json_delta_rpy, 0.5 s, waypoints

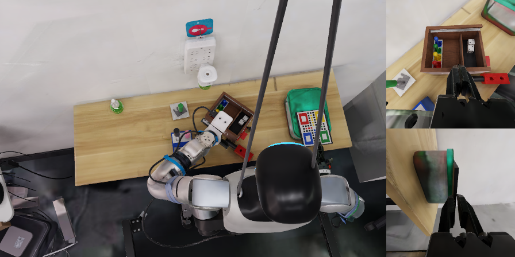R 193 -249 70, 100 2 -1, 1 -1 100, 5. L 254 73 86, 56 -46 -69, -63 -78 0, 0. Camera -71 178 1220, 27 0 -96, 0 -100 0

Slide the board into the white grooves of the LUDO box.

{"right": {"position": {"x": -11.7, "y": 51.9, "z": 25.5}, "rotation": {"roll": 0.4, "pitch": 0.4, "yaw": 19.3}, "grip": 0.00}, "left": {"position": {"x": -5.0, "y": 2.0, "z": -5.8}, "rotation": {"roll": 0.5, "pitch": 1.7, "yaw": -0.2}}}
